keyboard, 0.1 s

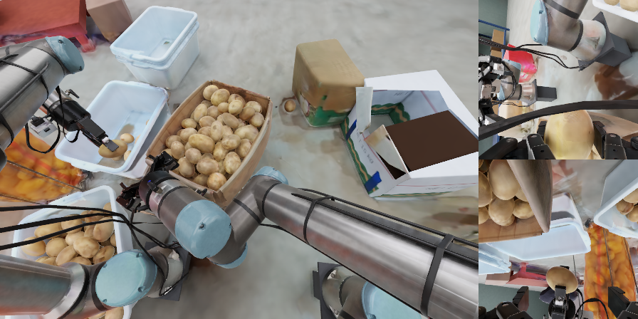R -277 442 189, -72 46 52, -59 0 -81, 88. L -395 487 278, 69 51 -51, -51 85 16, 54. Camera 933, -3 90 44, 100 4 0

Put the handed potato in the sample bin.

R> d1 r1 s1 L> a16 f4 w24 i2 j3 x40
